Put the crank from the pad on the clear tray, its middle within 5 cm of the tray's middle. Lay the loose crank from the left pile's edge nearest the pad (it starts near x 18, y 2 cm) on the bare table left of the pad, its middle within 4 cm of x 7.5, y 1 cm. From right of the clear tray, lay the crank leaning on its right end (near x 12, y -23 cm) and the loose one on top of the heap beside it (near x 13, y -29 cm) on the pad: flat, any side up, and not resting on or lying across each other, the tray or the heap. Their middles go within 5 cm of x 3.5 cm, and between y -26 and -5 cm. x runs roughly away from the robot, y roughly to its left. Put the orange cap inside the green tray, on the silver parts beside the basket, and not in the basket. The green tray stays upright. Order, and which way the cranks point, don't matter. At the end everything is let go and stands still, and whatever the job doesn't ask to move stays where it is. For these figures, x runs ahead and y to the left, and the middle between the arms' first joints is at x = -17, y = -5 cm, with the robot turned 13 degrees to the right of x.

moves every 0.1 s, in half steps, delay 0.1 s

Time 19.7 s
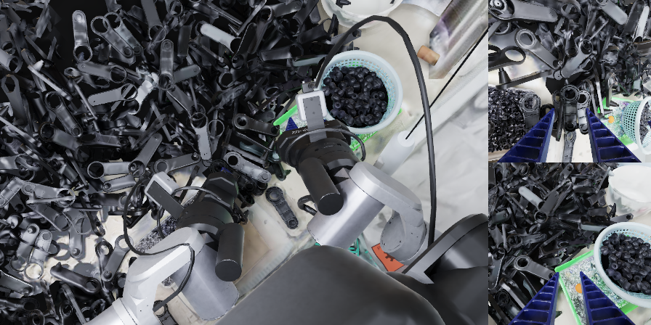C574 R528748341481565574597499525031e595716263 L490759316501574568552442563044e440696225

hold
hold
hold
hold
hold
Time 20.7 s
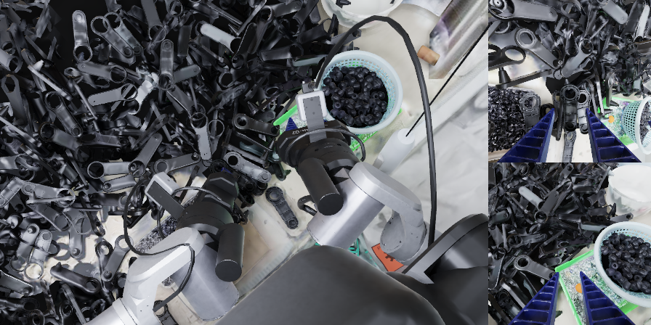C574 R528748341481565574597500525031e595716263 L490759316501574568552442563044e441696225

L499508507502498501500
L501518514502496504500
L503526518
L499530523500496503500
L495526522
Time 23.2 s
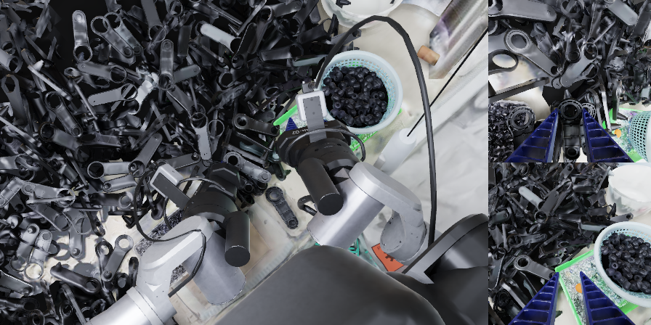C574 R528748341481565574597500525031e595716263 L489764320497573568551443564034e444697228

L493450437485498496490
L487466412468494495490
L480478405461494494490e473482486
L480488405460494492490e480492481
L477514403460490492490
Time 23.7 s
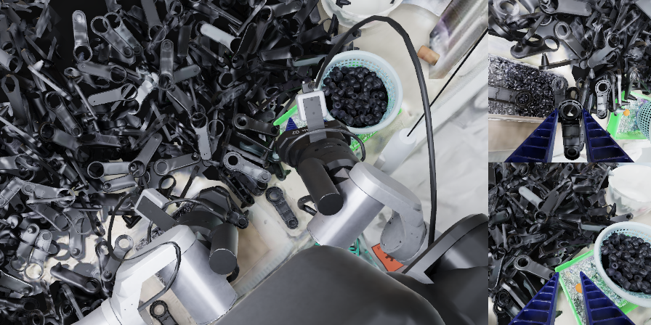C574 R528748341481565574597500525031e595716263 L485757298498589545545461580034e437692224

L478528404460490492490
L480546405457492493490
L479554413457492493490
L478560423460490492490
L479560431463490495490
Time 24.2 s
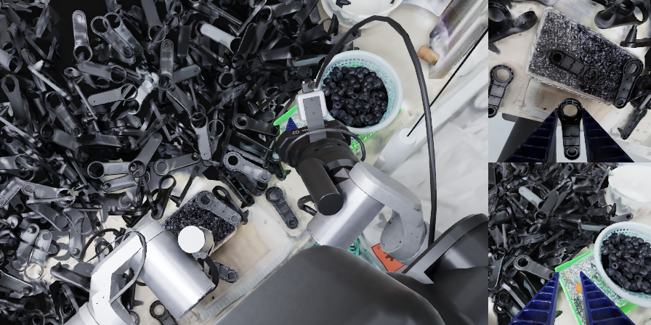C574 R528748341481565574597500525031e595716263 L480768275503600509537491592034e435693221

L487554456477494497490
L498548477493498499490
L500538490
L502530494
L501518498
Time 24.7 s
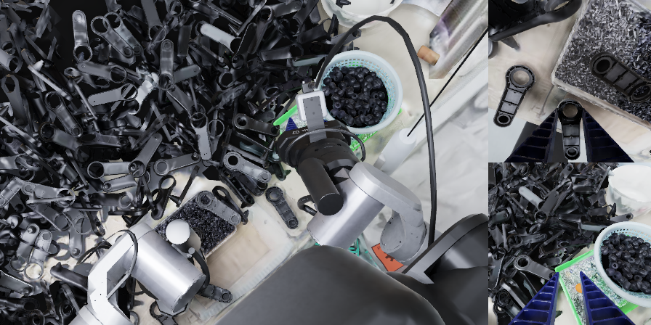C574 R528748341481565574597500525031e595716263 L478779269504600499535499594034e436696219

L501508498e507512495
hold
hold
hold
hold
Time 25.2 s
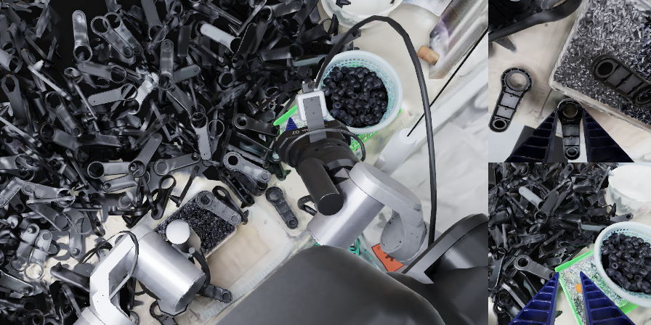C574 R528748341481565574597500525031e595716263 L478780269504600499535500594034e437698218

L501500498498500499514
L500500497500500500511
L500500500500500500508
hold
hold
hold
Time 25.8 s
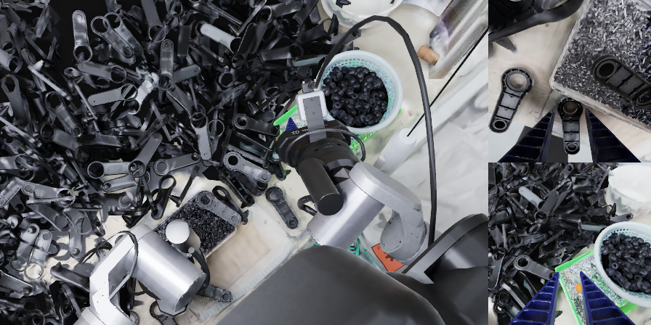C574 R528748341481565574597500525031e595716263 L478780269504600499535500594043e437697219

L500484500
L500470500
L499444514
L500426526
L504434568511498499500
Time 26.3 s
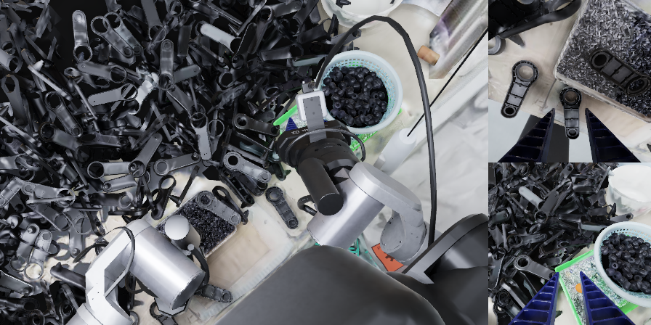C574 R528748341481565574597500525031e595716263 L478770270504600498535501594043e437695222

L508452600517496498500
L511470615517494498500
L511478618515494497500
L509494606514496499500
L505504595513496500500
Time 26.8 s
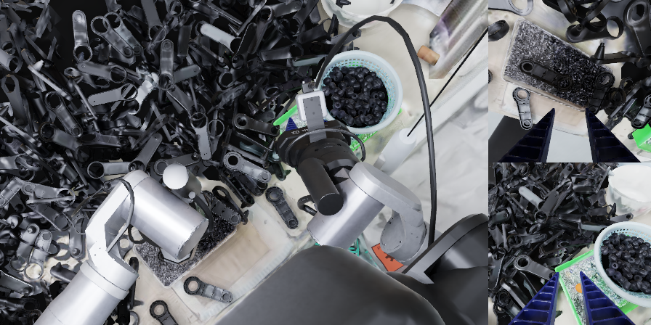C574 R528748341481565574597500525031e595716263 L482762297506599512532487594043e443690233

L502510567508496499500
L500510547506496499500
L498506522
L499500507
L497498503
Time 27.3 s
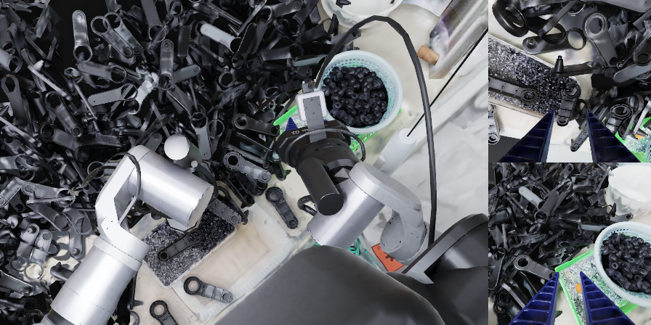C574 R528748341481565574597500525031e595716263 L483764307507598516530483594043e449689239

L497498503
L497498503
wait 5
L500508503
L501516506500500503500
L502530504498500506500
L503538505498500506500
L502536504
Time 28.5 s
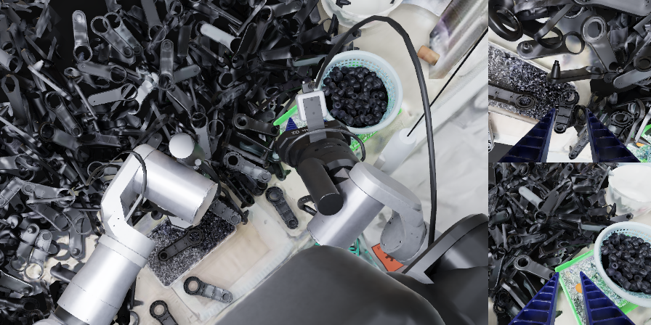C574 R528748341481565574597500525031e595716263 L482769309503599516530483594043e451690240

L502530501
L501526498e506494508
L503524497e505492509
L497520500
L500518500
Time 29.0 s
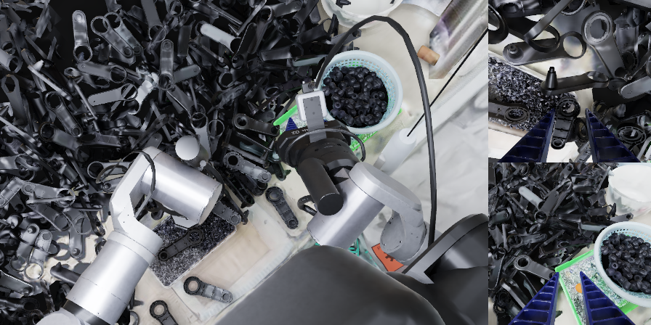C574 R528748341481565574597500525031e595716263 L482775310503599516530484594043e453690241

L504512498
L503506497
L504504495
L504504495
L505504497
L505504497
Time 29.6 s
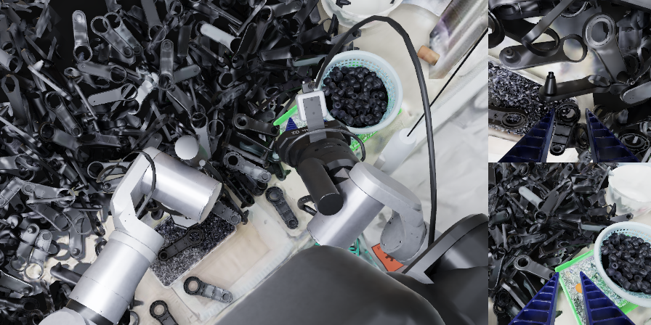C574 R528748341481565574597500525031e595716263 L482776310503599516530484594043e454690241

L503502497
hold
hold
hold
L500500500500500500460
L500500500500500500460
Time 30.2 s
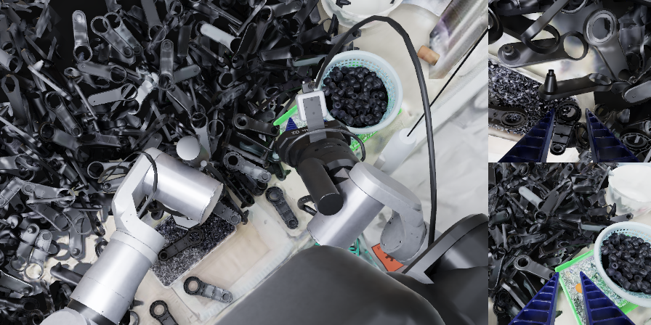C574 R528748341481565574597500525031e595716263 L483776310503599516530484594032e454690241

L500500500500500500469
L500500500500500500469
L500500500500500500469
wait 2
L500490500
L498478499
L497456500
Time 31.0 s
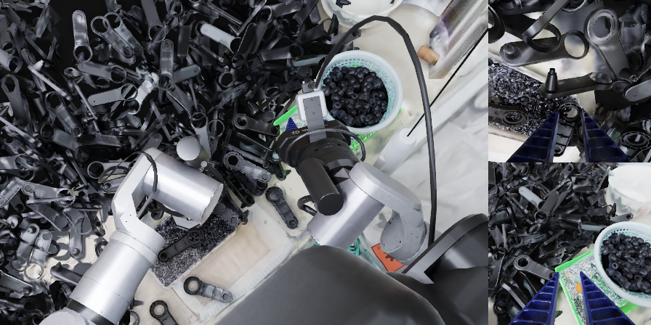C574 R528748341481565574597500525031e595716263 L483775309503599516530484594032e453689241

L496440502
L506440477496496499490
L515448450490492497490
L527474429485488493490
L531496419484484492490
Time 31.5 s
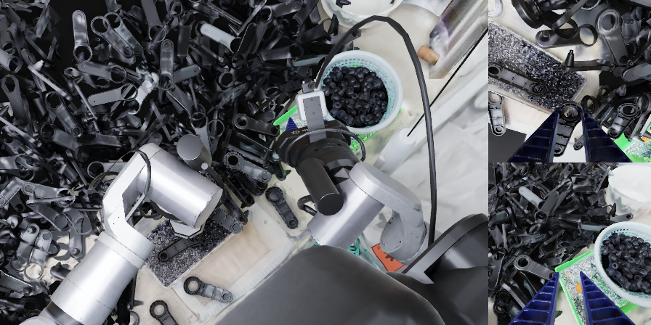C574 R528748341481565574597500525031e595716263 L485763300505599509524490597032e447687239

L529526415481484492490e483520473
L525544422481486492490e490526474
L520554438484488494490
L515554453488488495490
L509546474494494498490
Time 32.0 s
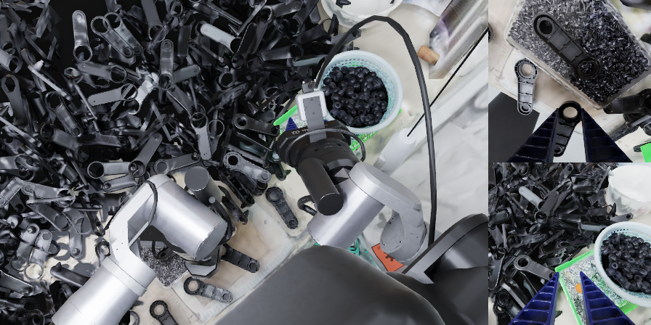C574 R528748341481565574597500525031e595716263 L491773282511599495511504599032e446693233

L503538487
L501530498
L500526500
L499514502
L499504502
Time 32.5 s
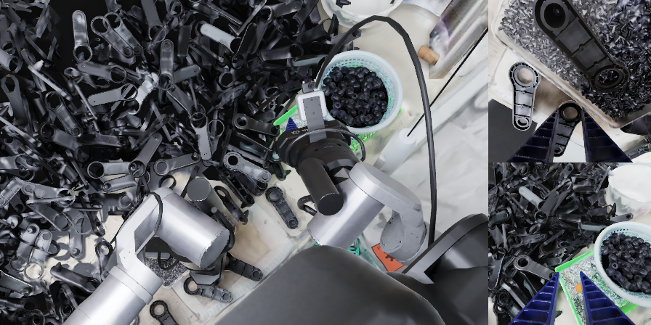C574 R528748341481565574597500525031e595716263 L492780280511599494511505599032e447696232

hold
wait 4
L497500500500498500515
L497500500500498500515
L499500502500500500513
hold
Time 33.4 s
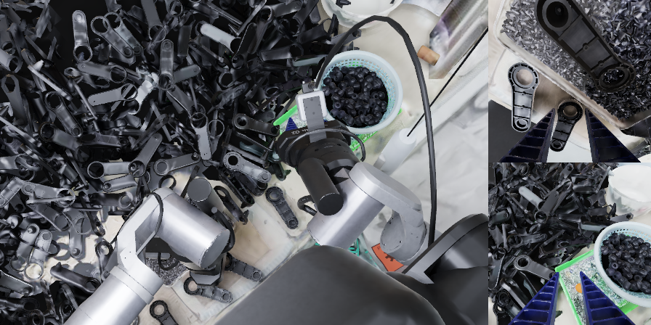C574 R528748341481565574597500525031e595716263 L492780280511599494510505599045e447696232

hold
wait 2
L500484500
L499468502
L489438501502502501500
L481416498503504503500
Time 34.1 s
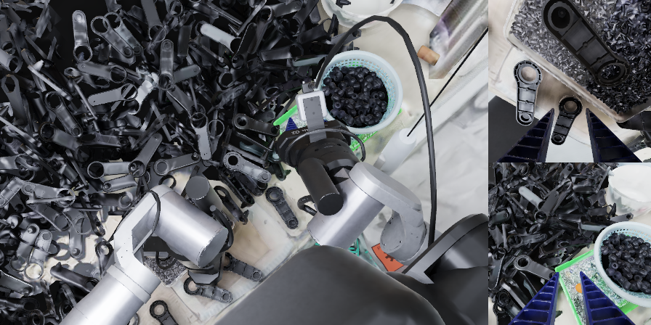C574 R528748341481565574597500525031e595716263 L491774280511599494511505599045e444693232

L456404490507516514500
L437406482512530523500
L434414479512530523500
L441424477512528520500
L459446484509520515500e464438494
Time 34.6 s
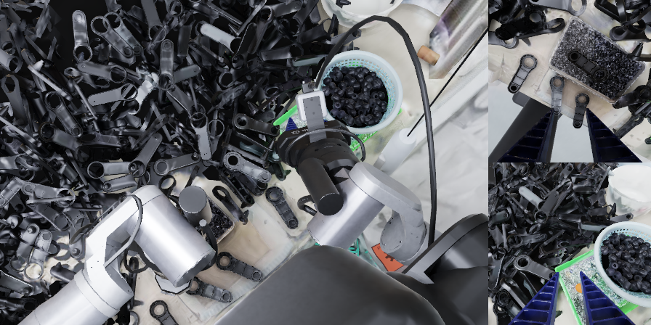C574 R528748341481565574597500525031e595716263 L475752276494600502530500595045e434682230

L473462488505514509500e473440501
L485482496502508507500
L497496497
hold
hold
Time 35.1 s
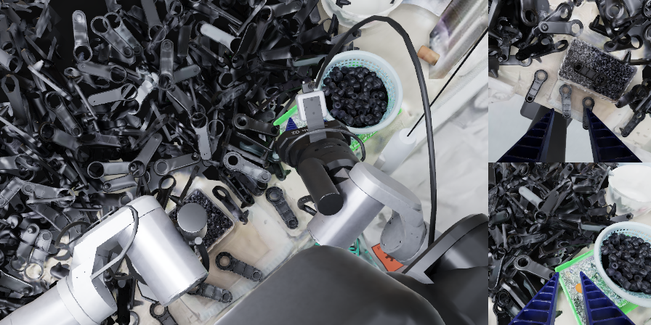C574 R528748341481565574597500525031e595716263 L472747275490599505535499594045e430674229

hold
hold
hold
hold
hold
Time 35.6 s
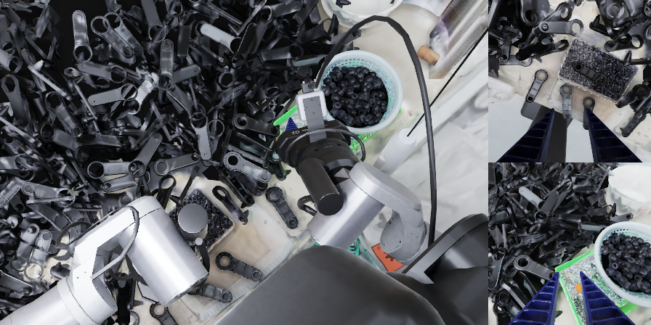C574 R528748341481565574597500525031e595716263 L472747275489599505536499593045e430674229

hold
hold
hold
hold
hold
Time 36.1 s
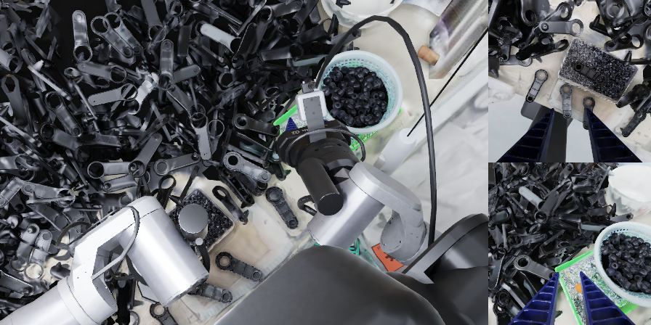C574 R528748341481565574597500525031e595716263 L472747275489599505536500593045e430674229

hold
hold
hold
hold
hold
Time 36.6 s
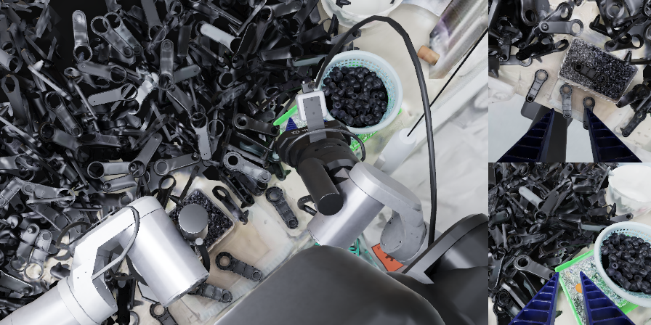C574 R528748341481565574597500525031e595716263 L472747275489599505536500593045e430674229

done
